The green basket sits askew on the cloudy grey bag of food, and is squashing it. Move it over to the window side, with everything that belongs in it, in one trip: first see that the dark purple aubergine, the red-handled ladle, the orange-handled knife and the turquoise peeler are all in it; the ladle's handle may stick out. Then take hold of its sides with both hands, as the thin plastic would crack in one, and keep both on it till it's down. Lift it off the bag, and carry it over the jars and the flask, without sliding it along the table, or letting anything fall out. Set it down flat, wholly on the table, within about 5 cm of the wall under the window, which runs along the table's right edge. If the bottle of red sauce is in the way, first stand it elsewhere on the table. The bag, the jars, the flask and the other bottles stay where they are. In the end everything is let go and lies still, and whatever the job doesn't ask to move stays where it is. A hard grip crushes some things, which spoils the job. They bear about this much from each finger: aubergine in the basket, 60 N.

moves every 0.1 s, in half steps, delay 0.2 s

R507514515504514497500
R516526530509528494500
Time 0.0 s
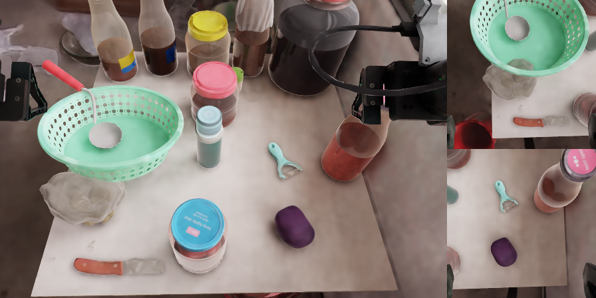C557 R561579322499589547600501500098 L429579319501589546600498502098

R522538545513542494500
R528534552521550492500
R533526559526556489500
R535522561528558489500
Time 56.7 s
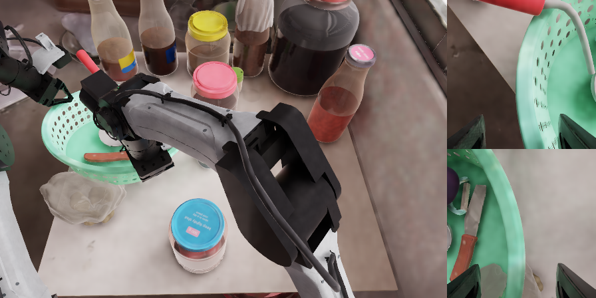C557 R466639336495596526550525417057 L404645387528587542582502442054

R500494500
R502504502
R502508500
R502508500
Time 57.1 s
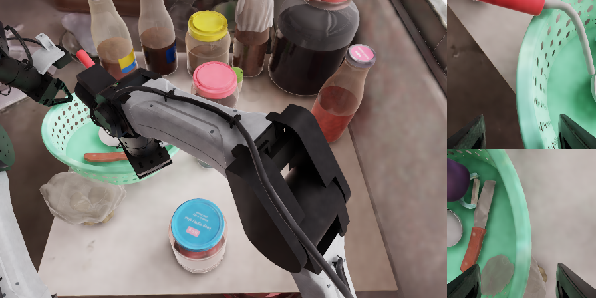C557 R465635335492596528550528418057 L404645387528587542582502442054

R502508500
R502506502
R500506502
R500504502
R500504502
R500504502
R500504502
hold
R500504502
R500504502
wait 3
R501522506501496494500 L504516501502496500500
R500538512502492489500 L509534503502492500500
R501550516502492489500 L511544506502492500500
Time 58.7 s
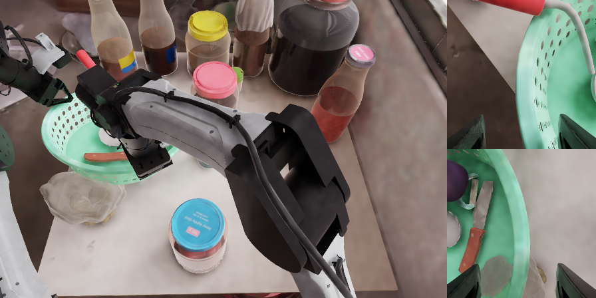C557 R466636335493596528550528418057 L404645387527587542582502442054

R499552518502490489500 L509542515504492501500
R499546518503492495500 L509534525505494503500
R499544518504494497500 L513536528504496501500
R501536516 L514536524
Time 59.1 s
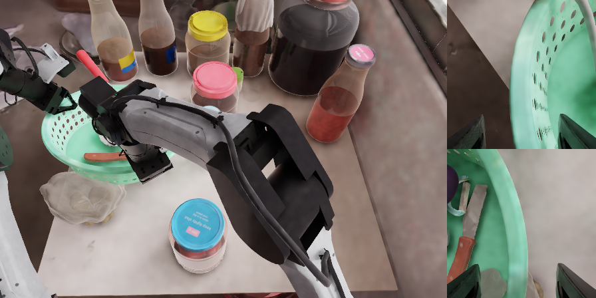C557 R465644337497596527553525419057 L404651386527586543583502444054

R503532514 L513544518
R506522511 L510548508494496499500
R510514508 L509550503492496499500
R511508506 L508548501491498497500
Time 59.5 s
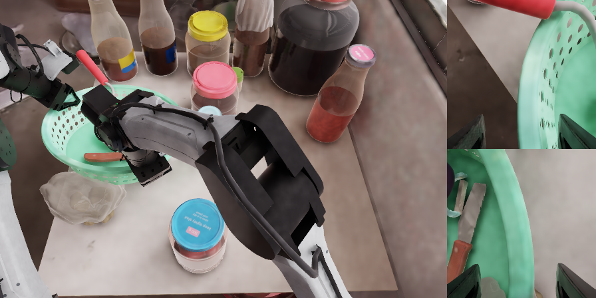C557 R464649338496596528555526421057 L405650390525584547583506445054

R511508506 L508546499491498497500
R513508504 L508546499491498497500
R513506504 L508544499491498497500
R511506504 L506538499494498499500
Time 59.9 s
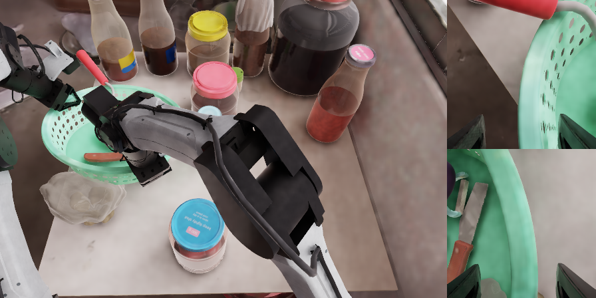C557 R464649339495596529555527421057 L405651390525585547583506445054

R507504503 L504520501
L500502502
hold
hold
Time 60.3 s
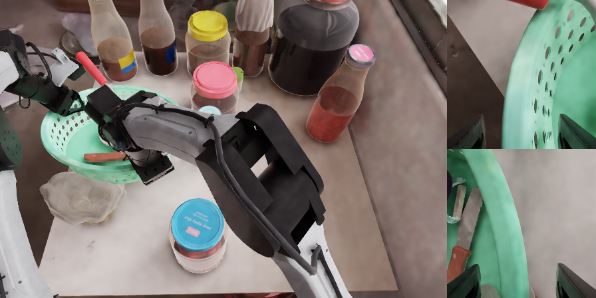C557 R465650339496596529555526421057 L406656390526586544584503446054

hold
hold
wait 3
R500500498500500500460 L500500498498500500460
R500500498500500500460 L500500498498500498460
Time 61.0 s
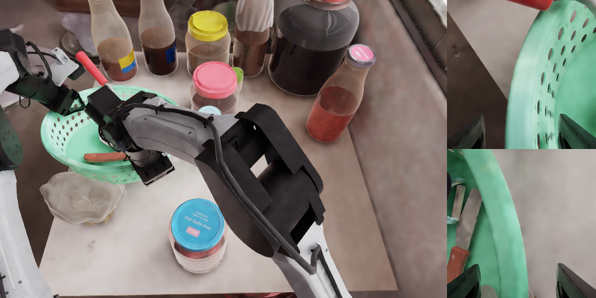C557 R465650339497596529556526421057 L406656390525586545584504446054

R500500498500500500463 L500500498498500500464
R505500493497500496482 L494500501500500502475
R503500491497496496484 L494500503501500504475
R500500488497492496485 L494500503501502506475
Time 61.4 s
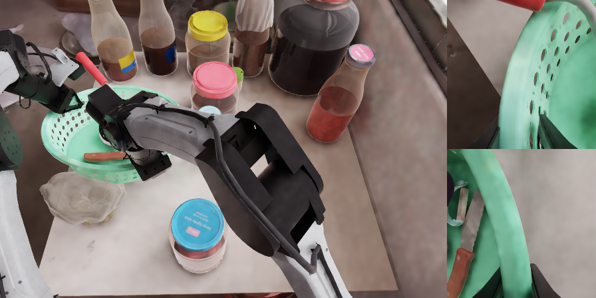C557 R465650341496595530552528420016 L407656390527586544584501447026

R500500488497492496486 L494500503501502506490
R500500488497492496486 L494500503
R500492488499492494490 L494490503505502503490
R500484488501492494490 L496480503505502503490
R499466486505494493490 L496458503509502503490
R501448486508494490490 L498438502512502500490
R503420483514494487490 L498406500520502496490
R503396483520494486490 L500374500526502495490
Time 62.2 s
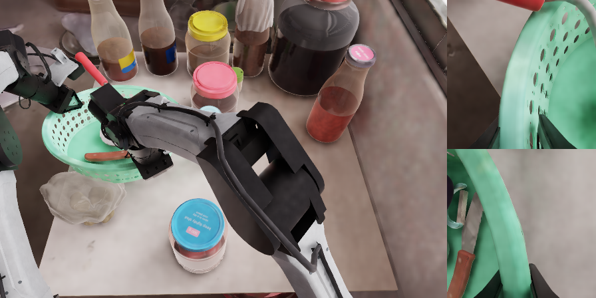C557 R466650341496595530552528419016 L407656389527586544585500447025

R504402489520494488490 L501376508526502497490
R506414501521494492490 L502382522527504501490
R510432508517496495490 L507400529527504503490
R509444506515496493490 L507418527523504504490
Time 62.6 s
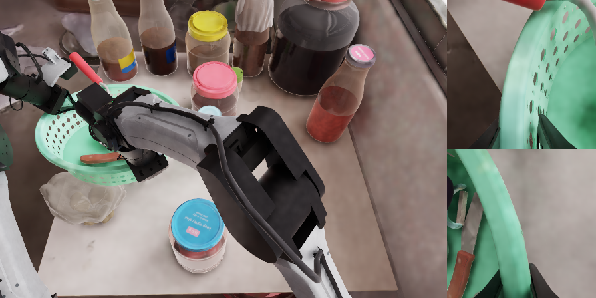C557 R465645338499595532554527420016 L406652386529585544586497448025

R507446507515496495490 L505422528523504504490
R508446509515494495490 L507422527523504504490
R507450507513496496490 L505426528523504504490
R505460505509494496490 L502440524519504505490
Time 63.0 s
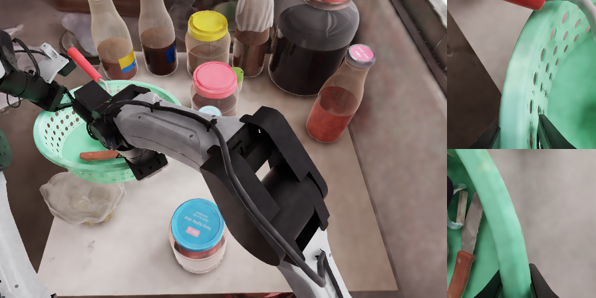C557 R465642338500594534554529421016 L406649386530584545585498448025

R502480502506494497490 L497466519513504506490
L497492515509504506490
R495508497 L494504513505504507490
R495508497 L494506513505504507490
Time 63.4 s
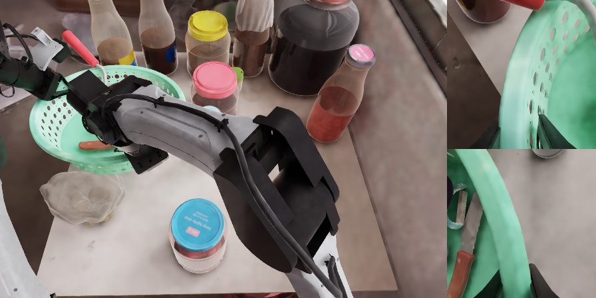C557 R466636340501592540554533423016 L407640388531580551585500448025

R495508497 L494506513505502505490
R495508497 L494506511505502505490
R495508497 L494506511505502505490
R495508497 L494506511505502505490
R495508495 L494506509503502506490
R495508495 L494506509503502506490
R497478492503496495490 L493470507511502502490
R497446492509496494490 L495434507516502501490
R498418490515496491490 L497398505522500498490
R498394488521496490490 L494368501526500497490
R496378487521496492490 L494348499524498498490
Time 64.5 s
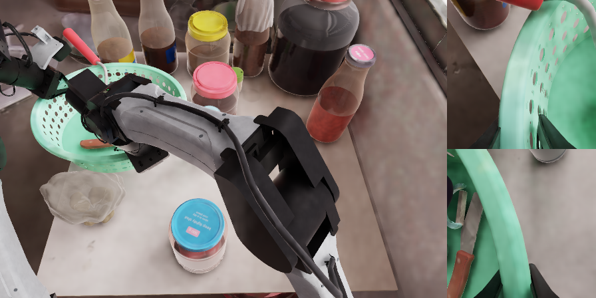C557 R467634340503591541555533423016 L408638389533578553584500446025

R499368482519498492490 L497346496520498498490
R506364477511498496490 L506356491512500498490
R513368469506500497490 L513370483
R523380459 L524388475
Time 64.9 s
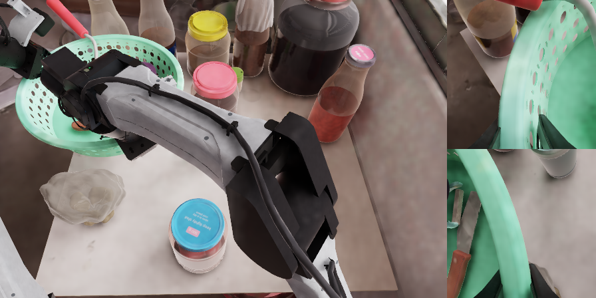C557 R466619341506587549557538427016 L408618390535571562584505446025

R534392453 L537404469
R555414445 L556432461492500501490
R574424438 L577442455492500501490
R588438435 L591456453492500503490
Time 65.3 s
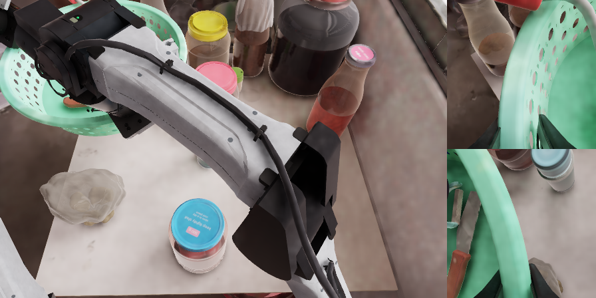C557 R470601339507585553557540428016 L412599389536568564584507446025

R594454438494498499490 L593472453492498501490
R577472452 L574492462492496501490
R568490459496496499490 L566510470492496501490
R567500464496494499490 L562518472492494501490
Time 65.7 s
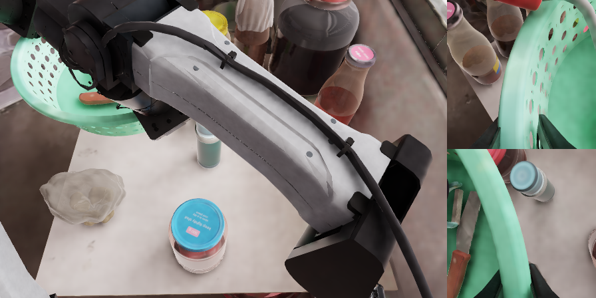C557 R483591331508585552554540426016 L427589382538568563582507443025

R561502469496494501490 L556520474494492503490
R567496467498492500490 L560512471494492503490
R568494469498490500490 L558506471496490503490
R560496473498490500490 L550508475496490503490
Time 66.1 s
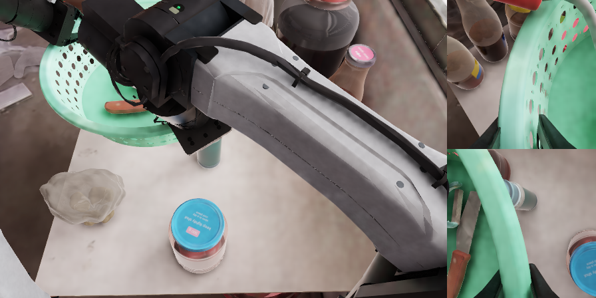C557 R495591325510586550553539424016 L440590378539569561581506441025

R564496472498490500490 L552512474494490503490
R564498470498492500490 L554516474494490503490
R558502471496490501490 L548518475494490503490
R562500470496490501490 L550520471492490503490
